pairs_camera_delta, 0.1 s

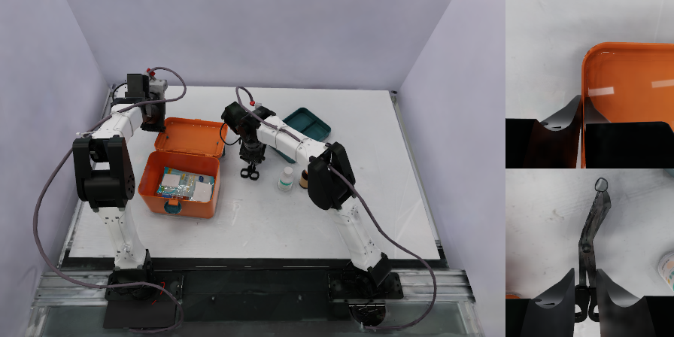R 5 -29 1047, 10 17 98, 96 24 -14, 16. L -301 -136 1054, 8 -8 99, 100 6 -7, 2. Camera 940, 3 -52 -85

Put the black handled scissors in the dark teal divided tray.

R: position x=-1 y=-10 z=-13 rotation rx=+0.9 ry=-0.6 rz=+1.0 grip=-15 | L: position x=+0 y=+0 z=+0 rotation rx=+0.0 ry=+0.1 rz=+0.1 grip=-2
